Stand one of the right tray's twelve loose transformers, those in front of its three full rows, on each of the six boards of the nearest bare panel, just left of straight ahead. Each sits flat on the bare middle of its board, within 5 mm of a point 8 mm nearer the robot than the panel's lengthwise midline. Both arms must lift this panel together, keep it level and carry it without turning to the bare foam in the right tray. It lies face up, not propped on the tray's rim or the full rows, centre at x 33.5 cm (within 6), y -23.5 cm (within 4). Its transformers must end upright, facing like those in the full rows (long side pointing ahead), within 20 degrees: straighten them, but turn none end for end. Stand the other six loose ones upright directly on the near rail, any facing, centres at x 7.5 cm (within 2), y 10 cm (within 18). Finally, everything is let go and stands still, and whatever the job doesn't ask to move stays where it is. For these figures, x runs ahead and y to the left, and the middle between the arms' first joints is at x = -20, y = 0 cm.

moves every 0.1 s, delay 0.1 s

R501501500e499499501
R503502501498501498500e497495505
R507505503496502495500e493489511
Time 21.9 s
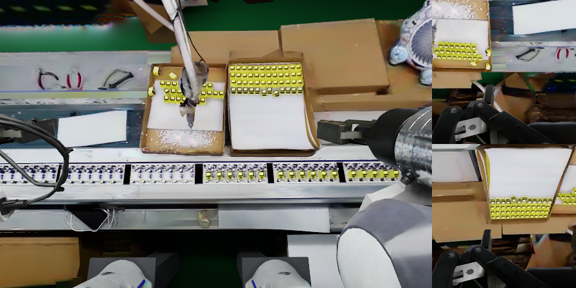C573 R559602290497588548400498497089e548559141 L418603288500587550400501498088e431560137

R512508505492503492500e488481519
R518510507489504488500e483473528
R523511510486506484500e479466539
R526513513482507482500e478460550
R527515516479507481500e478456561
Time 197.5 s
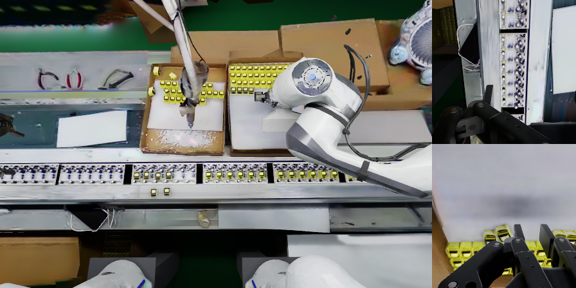C573 R546678342501594535400502499025e619586230 L380642282500600501498499600088e403544168

R524501535505498502500
R521501533505498502500
R515501528504498502500
R510502525503498502500
R506503523503498501500
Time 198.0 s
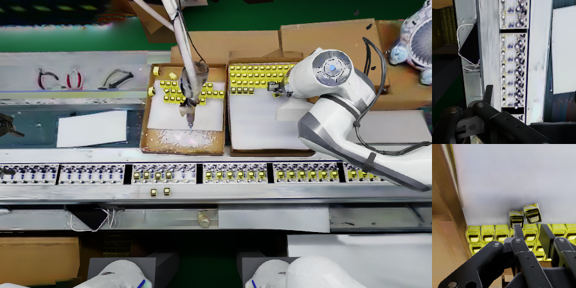C573 R556678351500592539400501499025e620590230 L380642282500600501498499600088e403544168

R504503522503498501500
R503503520503498501500
R502503519502498501500
R502503518
R501503518
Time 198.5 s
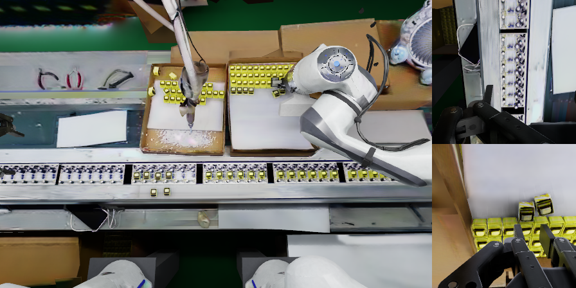C573 R558679356500591541400501499025e620592232 L380642282500600501498499600088e403544168

R500502516
R499502514
R498502513
R498502511
R497502510
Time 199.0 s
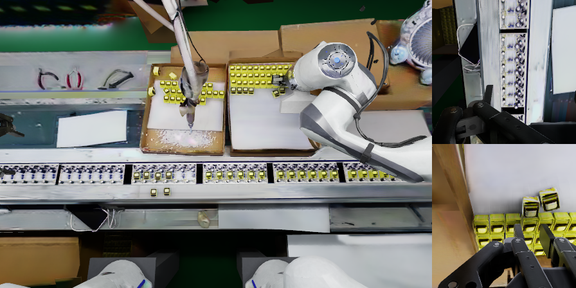C573 R559680358500591541400501499025e619593233 L380642282500600501498499600088e403544168

R497501509
R497500509
R498500509
R498500509
R498501507
R499501505
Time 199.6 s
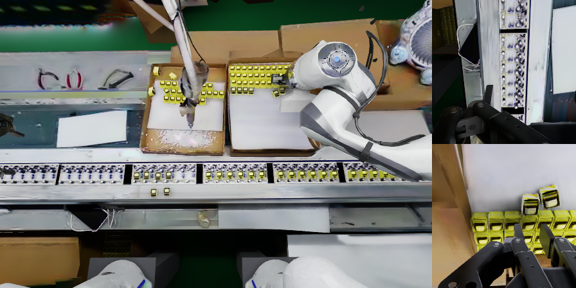C573 R558680360499591542400500498025e619593234 L380642282500600501498499600088e403544168

R499500503
hold
hold
hold
hold
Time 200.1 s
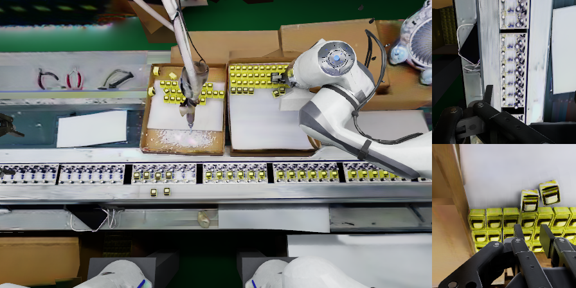C573 R558680361499591542400500497025e619594235 L380642282500600501498499600088e403544168

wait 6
R500500498500500500475
R500501498500500500475
R500504498500500500477
R500506498500500500493
R500509498
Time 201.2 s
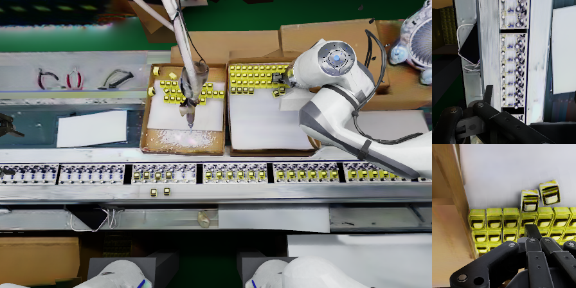C573 R558680361499591542400500497000e619594235 L380642282500600501498499600088e403544168

R500511499
R499511499
R498510500
R498508501
R498506501
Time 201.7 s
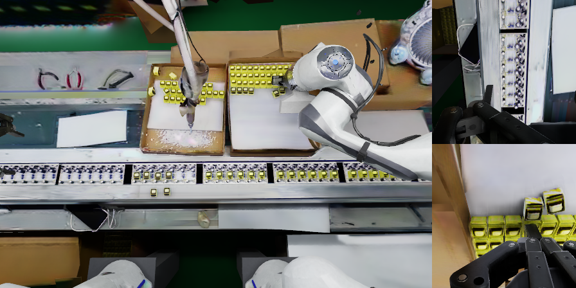C573 R559683360498591541400500497000e619595235 L380642282500600501498499600088e403544168

R498504502
R498503502
R498503502
R499503502
R499502502
R499501502
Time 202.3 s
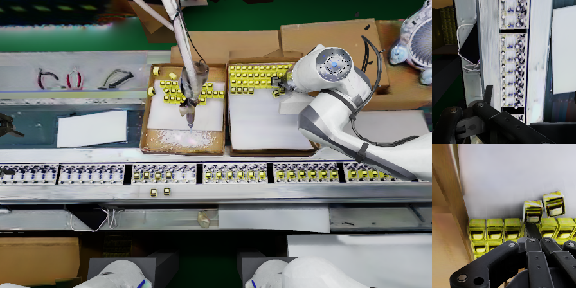C573 R558684360498591542400500496000e619596235 L380642282500600501498499600088e403544168

hold
hold
hold
hold
hold
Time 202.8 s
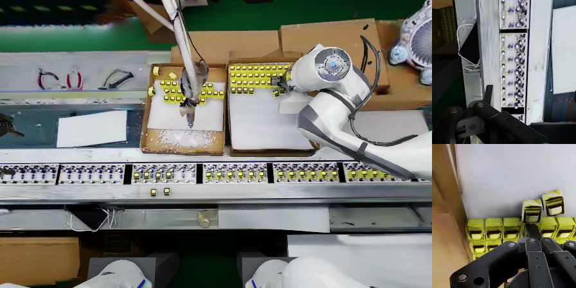C573 R558684361498591542400500497000e619596236 L380642282500600501498499600088e403544168

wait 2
R500501498
R500501497
R500503494
R500503492
R499503487
R498503482
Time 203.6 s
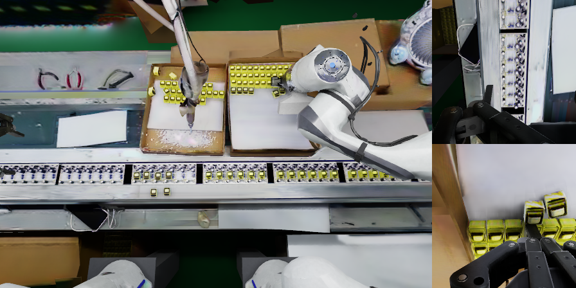C573 R559685361499591542400500498000e619596235 L380642282500600501498499600088e403544168

R498502477
R498502472
R500501469
R500500467
R500498467
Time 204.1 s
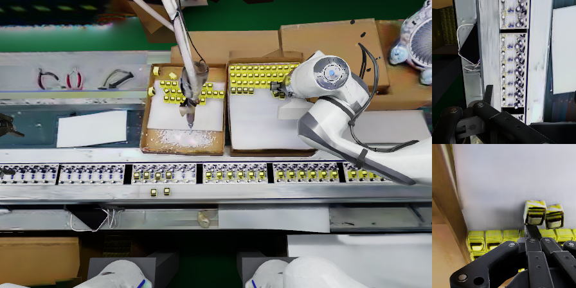C573 R558687357498591542400499498000e620596233 L380642282500600501498499600088e403544168

R500497468
R500492472
R501487477
R502481483498500498500
R502476488497500498500
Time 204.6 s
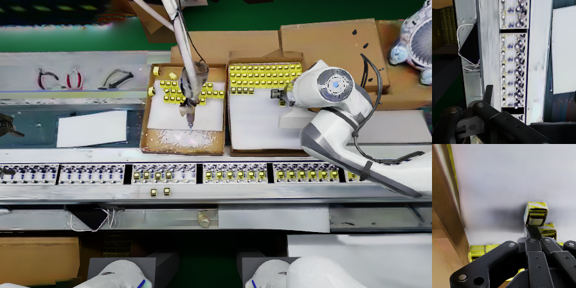C573 R558686351497590543400497497000e622596228 L380642282500600501498499600088e403544168

R502479489490499498500
R502484488482499497500
R504489490477497496500
R504491496474496496500
R503493499474496496500
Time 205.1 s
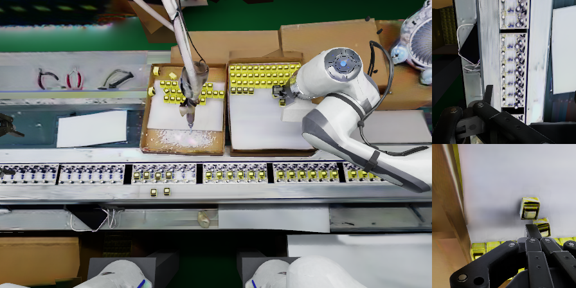C573 R558683349496595529400496499000e621594230 L380642282500600501498499600088e403544168

R502493500474495496500
R502492500479496497500
R502491498483496498500
R503492495489496499500
R504493492492496499500
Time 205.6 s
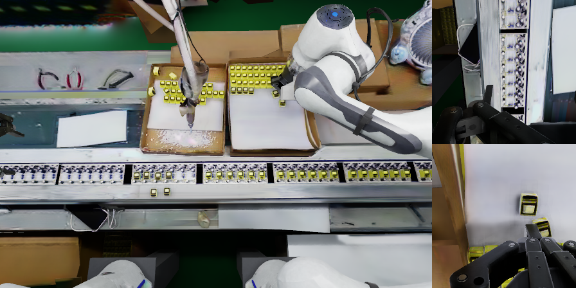C573 R557682351499600506400499498000e614592243 L380642282500600501498499600088e403544168

R505494490494496499500
R504495489495496499500
R503495489495497499500
R503495489495497500500
R503495491496497499500
